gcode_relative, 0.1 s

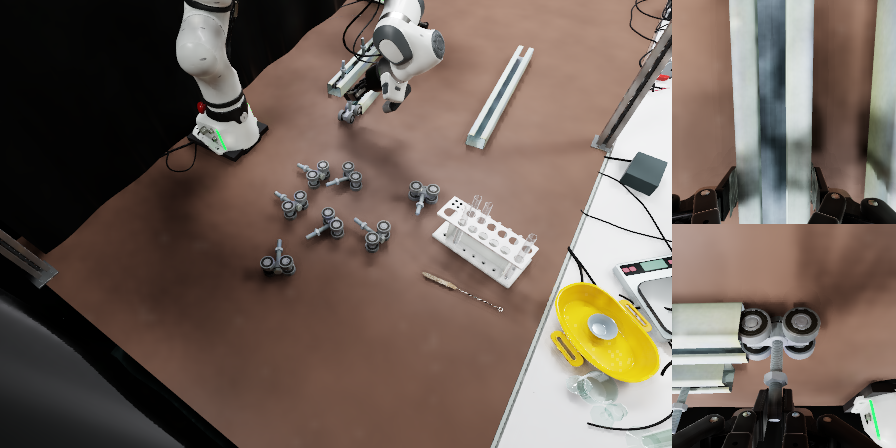R 260 -260 93, -75 -4 -66, 3 -100 3, 12. L 249 170 28, 0 1 -100, -100 -1 0, 57. Camera 843 -1145 870, -36 46 -81, 84 54 -7

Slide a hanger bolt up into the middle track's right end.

T1 G91 G1 X-0.1 Y1.2 Z-0.5 A0.0 B0.0 C0.0 S0.0
T2 G91 G1 X0.0 Y0.0 Z0.0 A0.0 B0.0 C0.0 S30.2
